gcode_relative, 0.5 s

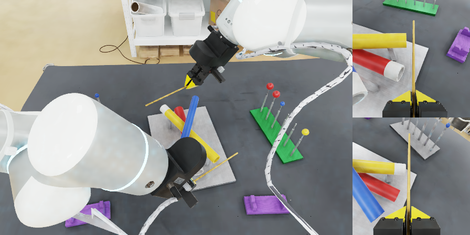R 726 -24 114, -7 55 -84, 81 52 28, 3. L 441 -7 64, 27 -41 -87, -84 -55 0, 4. Camera 183 23 592, 66 -1 -75, -2 -100 -1

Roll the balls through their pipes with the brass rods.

T1 G91 G1 X-55.1 Y-39.5 Z4.6 A-2.2 B3.6 C0.3 S0.0
T2 G91 G1 X0.0 Y0.0 Z0.0 A0.0 B0.0 C0.0 S0.0
